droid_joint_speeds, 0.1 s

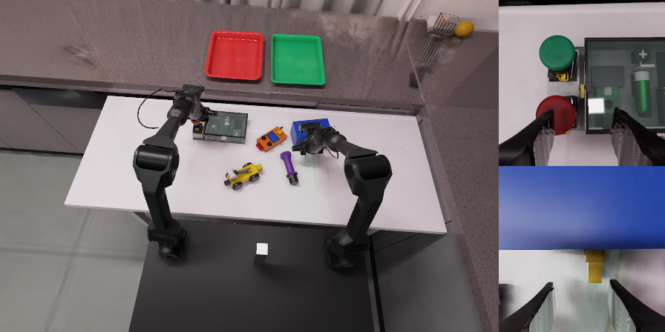R joints 13 112 -65 -3 29 6, 403 -198 38, 32 6 -94, 19 -98 0, 41. L joints -6 108 -84 0 42 -3, 464 247 148, 46 -1 -89, -5 -100 -1, 44. Camera -179 37 995, 46 0 -89, 5 -100 2

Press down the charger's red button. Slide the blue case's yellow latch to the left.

[0.00, 0.05, 0.00, 0.00, -0.04, 0.00, 0.60, 0.00, 0.09, 0.11, 0.00, -0.20, 0.00, 0.56]
